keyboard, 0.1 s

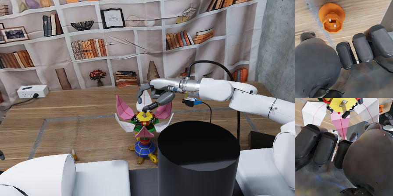R -19 538 686, -65 71 -27, 50 13 -85, 23, tips -31 -156 226, -28 -184 226, -7 -148 128, 12 -151 122, 32 -151 116. L -526 720 550, 23 95 20, -61 -2 79, 70, tips -51 130 234, -52 211 233, -12 147 136, 10 150 133, 29 151 125. Camera 813, 0 59 81, 100 0 0

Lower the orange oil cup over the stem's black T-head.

L> a4 s1 k1 z3
